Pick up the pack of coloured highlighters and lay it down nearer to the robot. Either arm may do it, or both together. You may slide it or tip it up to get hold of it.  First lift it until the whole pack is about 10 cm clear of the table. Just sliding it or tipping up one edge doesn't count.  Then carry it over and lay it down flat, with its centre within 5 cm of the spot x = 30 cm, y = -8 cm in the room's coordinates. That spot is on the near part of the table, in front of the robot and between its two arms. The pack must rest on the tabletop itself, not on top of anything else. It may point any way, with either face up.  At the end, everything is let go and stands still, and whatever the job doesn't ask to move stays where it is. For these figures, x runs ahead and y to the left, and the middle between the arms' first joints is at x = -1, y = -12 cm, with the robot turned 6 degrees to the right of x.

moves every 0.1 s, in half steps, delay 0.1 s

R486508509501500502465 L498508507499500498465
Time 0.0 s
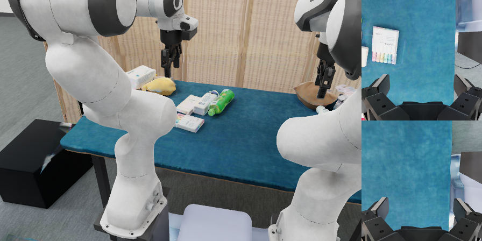C534 R608613454499600501470501404085e574528341 L491613491501600499469499405085e454528380

R474516518501502502465 L497518516499502496465
R456528532501502504468 L497532527498502494468
R450532539501502504478 L497538533498502494477
R449534541502504506487 L497538533498502494486
R450534539501504504500 L497536533497502492495
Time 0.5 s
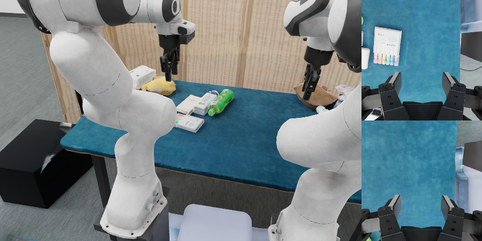C534 R598619461496600502468501405050e576526346 L490620496504600498467499406050e456525387

R448534539501504504500 L497536533497504492500
R446534540501502504500 L497536533497504492500
R449532541502502506500 L499536532498502494500
R451534541502504506500 L499536532498502494500
R450534539502504506500 L499538532497502492500
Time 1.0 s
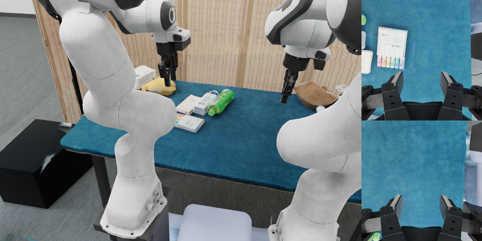C534 R585628471492600504466501406050e578522357 L489629504509599495465499406050e458522399

R446536538 L499538532497502492500
R448534539501502504500 L496538531497504492500
R448536539502504506500 L498538530498504494500
R450536539502504506500 L498538530497502492500
R450536539504504505500 L498538530497502492500
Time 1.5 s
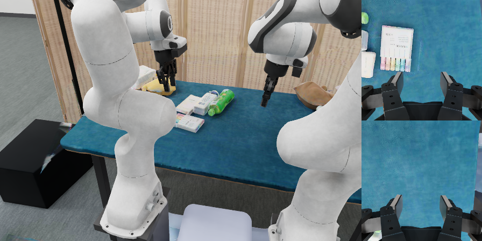C534 R572637480488599505463500407050e580521371 L488639511515599493462499407050e461521412

R448536539504504505500 L498540530497502492500
R450538539502502506500 L498540530498502494500
R451540536501502504500 L500540530498504494500
R450538539501504504500 L498540530498504494500
R449540537502504506500 L497540529497502492500
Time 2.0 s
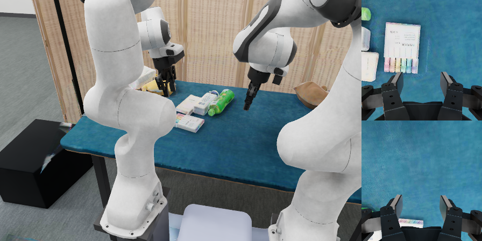C534 R559646489484598508461501408050e580522386 L487649518520597490460499408050e465522426

R450540539502502506500 L497542529497502492500
R452542538502502506500 L499542528497502492500
R451542536501504504500 L497542529498502494500
R451542536501504504500 L497542527498502494500
R453544536502502506500 L497542527498502494500
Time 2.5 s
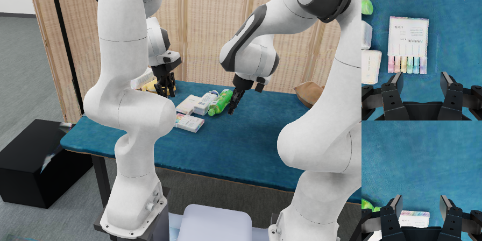C534 R547657498480598509458500409050e580526402 L487660524525596487458499409050e470526439

R454546537502502506500 L497542527497502492500
R455546535502504506500 L498544524497502492500
R453546536 L497544522497504492500
R454548533501502504500 L499544522498504494500
R463548532501504504500 L499542522498502494500
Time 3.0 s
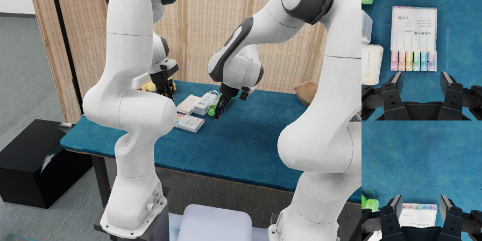C534 R535669506476596511456500410050e578533417 L486671529530594484456499410050e473531451

R469542528503504503500 L500536517498502494500
R475532519 L500526513498502494500
R478524516501500502500 L500520511
R486522514 L500518511
R490520514 L501518508
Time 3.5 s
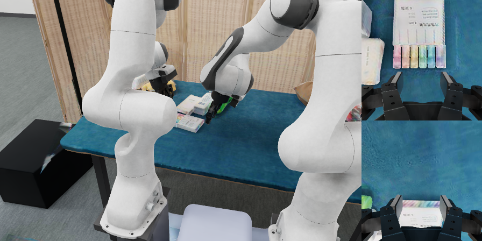C534 R529677511474596512455499411050e576540425 L485677532533593483455499411050e474536458

R488516508 L500516506
R491510505 L499510504
R494510506 L499510504
R496512508 L500510506
R492516507 L500514506
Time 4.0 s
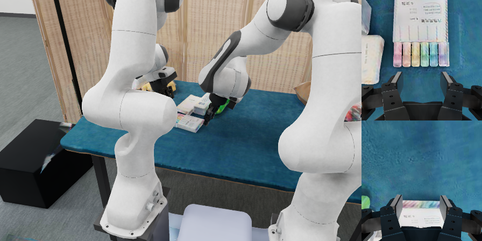C534 R527680512474596512455499411050e575543428 L485680533533593483455499411050e474538461

R489514506 L500512506
R493508505 L499508504
R499504504 L501504502
hold
hold
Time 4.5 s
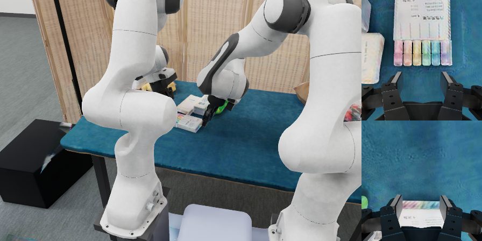C534 R526682513474596513455499411050e574544430 L485681534533593483455499411050e474539462

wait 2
R498506501 L498508501501500497500
R498512501 L497512499
R498510501 L497510499
R498510501503500501500 L500510500500498500500
R498510501 L500510500
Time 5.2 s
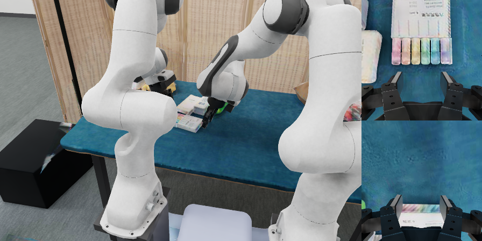C534 R526683513474596513455500411050e574546431 L485683533534593483455500411050e474540463

R497510499 L497510499
R499510498 L498510501
R498508501 L501510502
R500508500 L501510502
R498512501 L501512502
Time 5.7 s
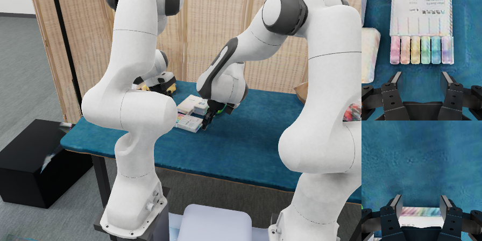C534 R526686513474596513455500411050e574547432 L485686533534593483455500410050e474541464

R498510501 L501510502
R498508501 L501508502
R500506500 L501508502
R500504500 L501504504
R500508500 L501506502
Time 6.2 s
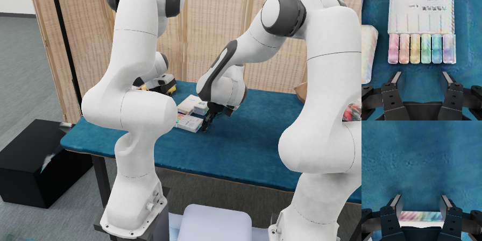C534 R526688513474596513455500411050e574548434 L485688533534593483455500410050e474542466

R498508501 L500508500
R499508503 L501508502
R500500500 L500500500
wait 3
R498494501 L502496499
R496488501 L504492499
R487490507 L514494493
R478496510 L521496486
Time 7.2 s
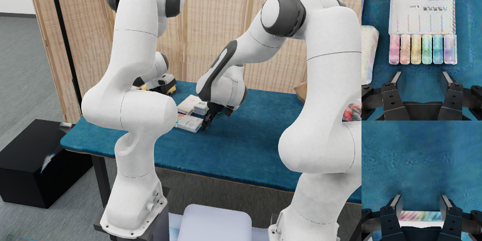C534 R525687514474595514455500411050e573548434 L486687533534593483455501411050e475542465

R475502513 L524500485
R479502512 L521498488
R486500509 L518496490
R482498509 L521494488
R481478507 L521478488
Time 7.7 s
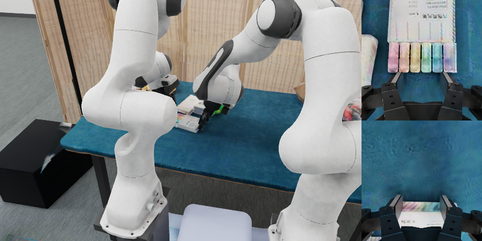C534 R522688516474596513455500411050e572548433 L488688532533593485456501410050e475540463

R480458505 L521462488
R480420505 L521430486
R482398502 L520410484
R482386502 L520394484
R481388500 L519392483
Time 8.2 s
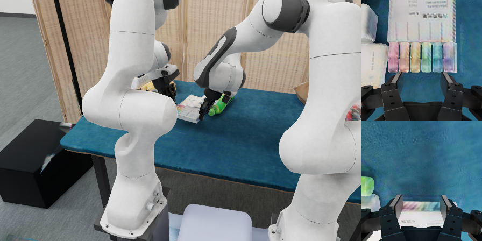C534 R522669516475596513455500411050e572541426 L488670532533593486456502410050e473533454

R481416500 L519416483
R481440500 L519438483
R482476502 L520474484
R482490502 L519490487
R480494505 L519498487
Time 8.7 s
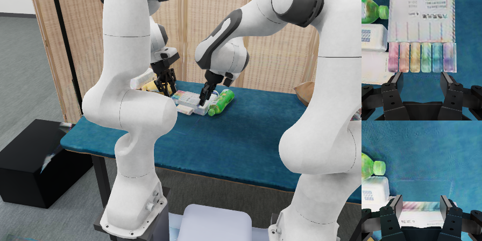C534 R522657516475596513455500411050e574534417 L488657532533593485456501410050e470528444

R480494505 L519498487
R480494505 L519498487
R480494505 L519498487
R480494505 L519498487
R480494505 L519498487
R488494489 L527498474
R496494476 L532498459
R506494456 L542498439
R509492448 L546496431
R510494444 L548498426
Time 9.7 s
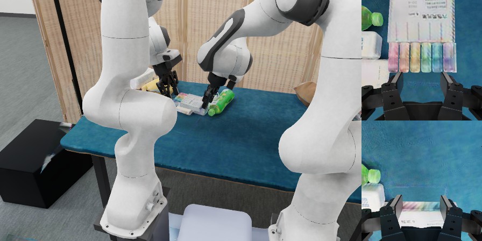C534 R526657507475596512455499411050e575531412 L492657523533593485456501410050e470526440

R510494445 L549500428
R511496447 L547502430
R511498447 L549502430
R509498446 L547504430
R509500446 L547504428
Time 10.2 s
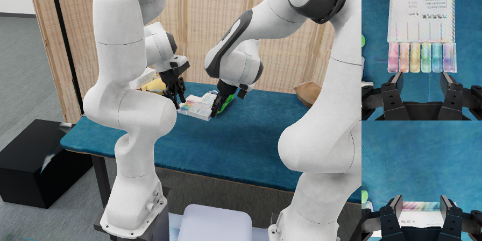C534 R534659492475596512454500411050e576526401 L500659509533593485456501410050e469523430

R509502446 L547506428
R509504448 L547508430
R509508448 L547512430
R508510451 L546516433
R508516451 L544520433
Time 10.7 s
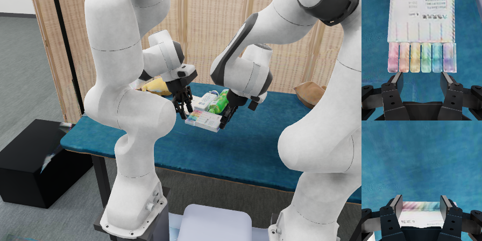C534 R541662478475596513454500411050e576523393 L507662494533593485456501410050e468521423

R505520454 L543524436
R502528457 L543530440
R501532461 L540536446
R498542469 L537546453
R495548479 L533552461
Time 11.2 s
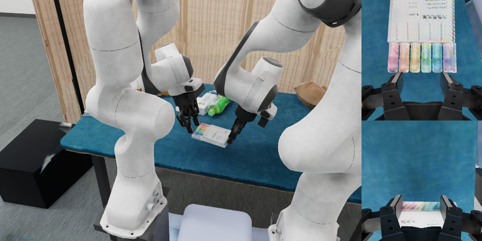C534 R547671465475596513454500411050e575523393 L513671481533593485456501410050e472522424

R487528494 L527530475
R485524501 L524526483
R482522504 L523524488
R482530498 L521532482
R483524506 L522528490
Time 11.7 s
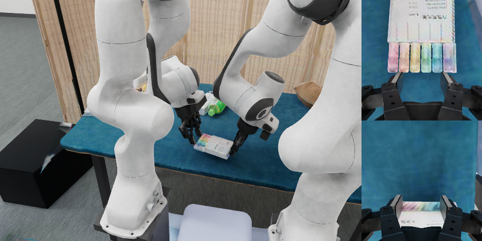C534 R549681462475596513454500411050e574527402 L514681478532593485456500410050e478524432

R482514509 L521518493
R479514507 L518516490
R479510507 L519512489
R480506509 L521508493
R480506509 L520510491
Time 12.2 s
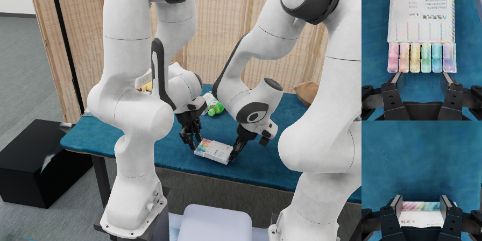C534 R549685462475596513454500411050e574530410 L515685478533593485456501410050e482526437

R479508507 L518510491
R480506509 L518508491
R480502509 L521504493
R480502509 L520504491
R479502507 L520504491
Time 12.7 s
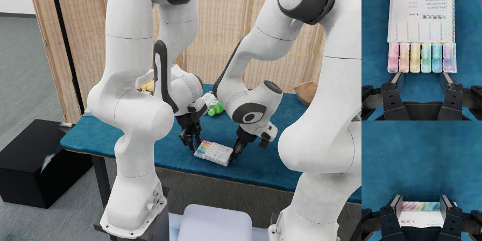C534 R549687462475596513454501411050e574531412 L515687478533593485456501410050e484528439

R479500507 L520502491
R479500507 L520498491
R479500507 L520498491
R479500507 L520498491
R479500507 L520498491
R479500507 L520498491
R479498507 L520498491
R479498507 L520498491
R490500501 L509498495
R501500496 L498498501
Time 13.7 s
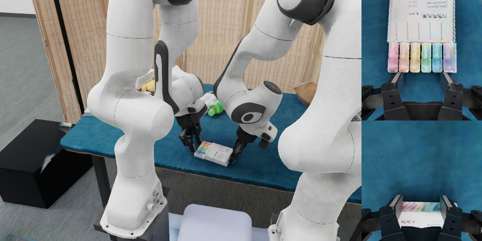C534 R549687462475596513454501411050e574531412 L515688478533593485456501410050e484528440

R513496489 L487494507
R524492485 L477492514
R527468486500500500514 L475470513499500498514
R519450489500500500514 L481450507499500498514
R515418488500500500532 L485416505500500500532
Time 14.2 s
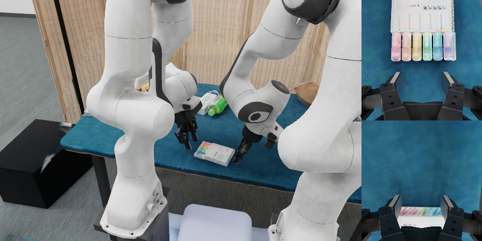C534 R554682461474596514455501411062e575528402 L510683481534593484455501410062e478526435

R513404483500500500523 L484400503498500501524
R514404485498500501521 L485402501498500501521
R513418489498500501514 L487416500498500501515
R509458495498500501506 L493458498498500501506
R506488498 L497488499
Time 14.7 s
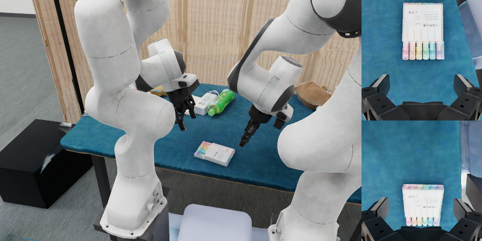C534 R556661459473595514455501411085e576521374 L507662482534593484456501410085e465520415

R502508495 L499506496
hold
hold
hold
hold
hold
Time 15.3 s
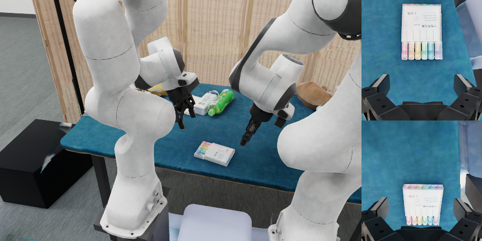C534 R556662458474595514455500411085e576521372 L507662482534593484456501410085e464520414

hold
hold
hold
hold
hold
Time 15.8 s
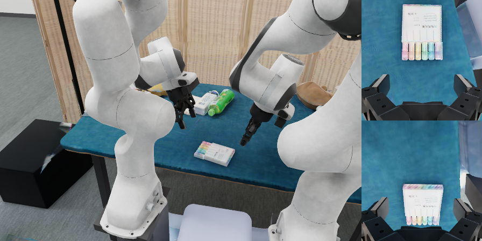C534 R556662458474595514455500411085e576521372 L507662482534593484456501410085e464520413

hold
hold
hold
hold
hold
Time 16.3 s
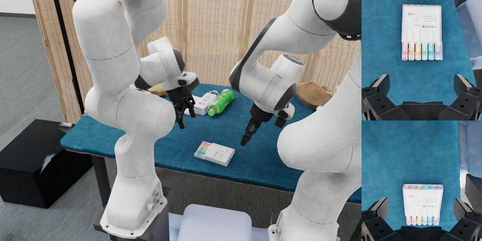C534 R556662458474595514455500411085e576521372 L507662482534593484456501410085e464520413

hold
hold
hold
hold
hold
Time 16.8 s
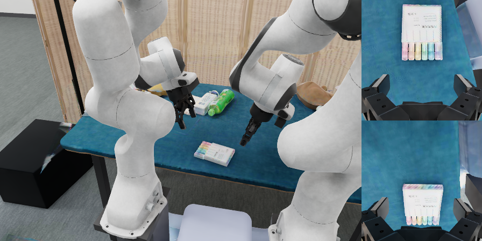C534 R556662458474595514455500411085e576521372 L507662482534593484456501410085e464520413

done
